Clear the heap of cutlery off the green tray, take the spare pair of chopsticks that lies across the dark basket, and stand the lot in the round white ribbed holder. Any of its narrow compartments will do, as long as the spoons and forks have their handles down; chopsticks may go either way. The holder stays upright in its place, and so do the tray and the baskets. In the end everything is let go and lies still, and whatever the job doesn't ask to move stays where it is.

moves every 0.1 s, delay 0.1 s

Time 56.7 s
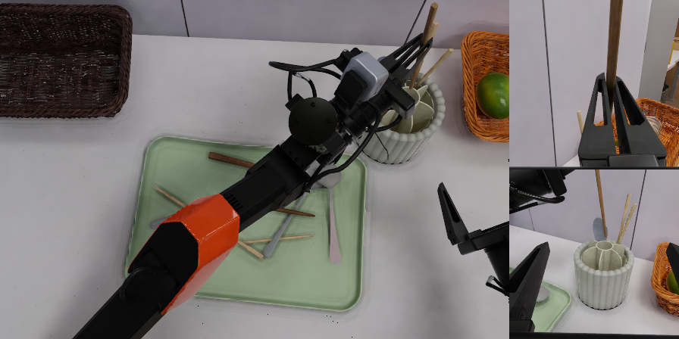C571 R572674309468493594595498532096 L558657349573469561564497423006

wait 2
L502505502496501501496
L504510505493501502496
L504516506493501503496
L504521506495501503496
L505529507495500504496
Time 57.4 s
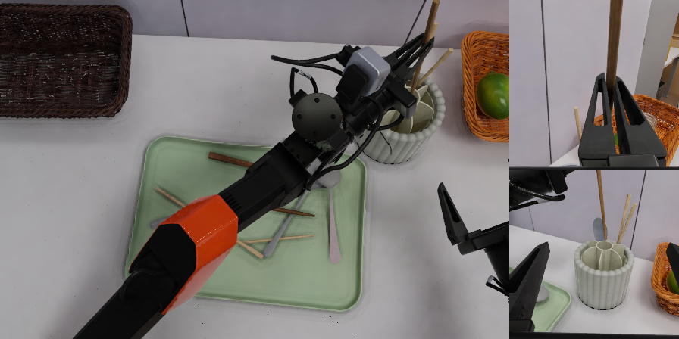C571 R572674309468493594595498532096 L559658349574473562563493422006

L505533508494500504496
L506536508494501504496
L505537508494500505496
L505538507494500505496
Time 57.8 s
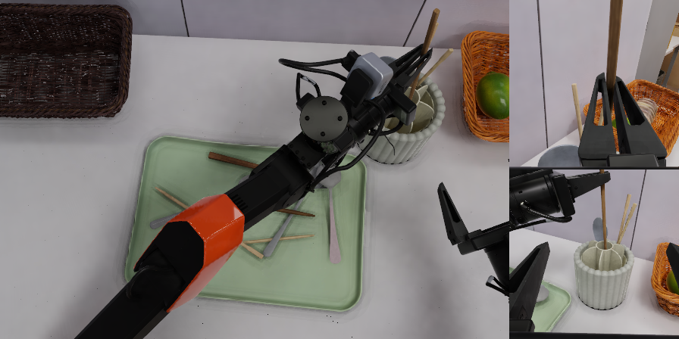C571 R572674309468493594595498532096 L561668351575480563563491423006

L504537507495500504496
L503534506496500503496
L503532506496501503496
L502528506496501503496
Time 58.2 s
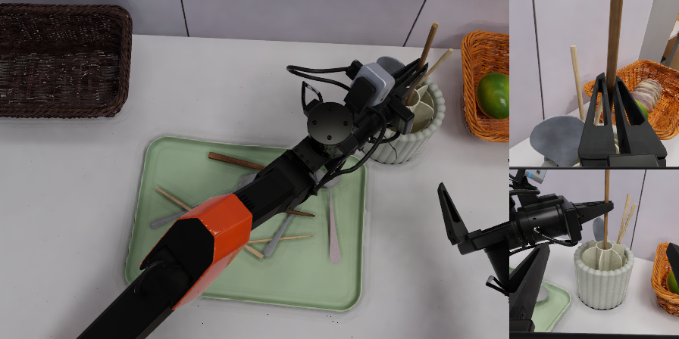C571 R572674309468493594595498532096 L563680352576487564563490423006

L500525506496500502496
L499516504
L499509503
L499503502
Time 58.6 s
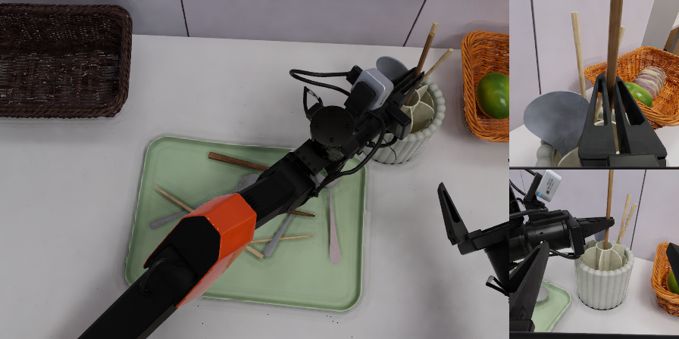C571 R572674309468493594595498532096 L564687353577491564563488423006

L498502502
L498502502
L498501502
L498501502
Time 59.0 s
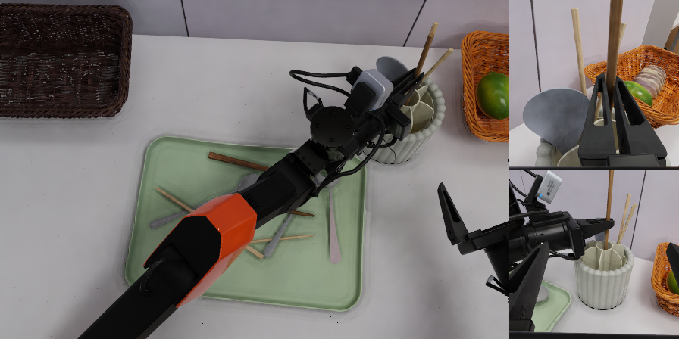C571 R572674309468493594595498532096 L564687353577492564563488423006

L499501502
hold
hold
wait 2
L500500500500500501514
